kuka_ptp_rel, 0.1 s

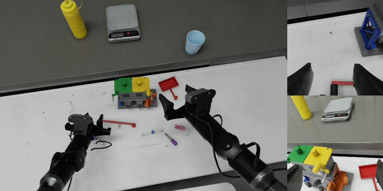R joints 25 76 -47 71 -5 -55, 379 -133 243, 86 33 -39, 26 -94 -24, 91. L joints -24 92 -40 -23 -12 17, 383 161 99, 76 -20 -62, -26 -97 -1, 48. Camera 161 1 794, 38 -5 -92, -14 -99 0

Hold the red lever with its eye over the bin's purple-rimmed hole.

R: PTP_REL {A1 -1.41, A2 -0.42, A3 0.73, A4 6.21, A5 2.89, A6 -8.78}
R: GRIP(97.8)
L: PTP_REL {A1 -0.63, A2 0.79, A3 2.17, A4 0.19, A5 -3.45, A6 -1.41}
L: GRIP(49.2)
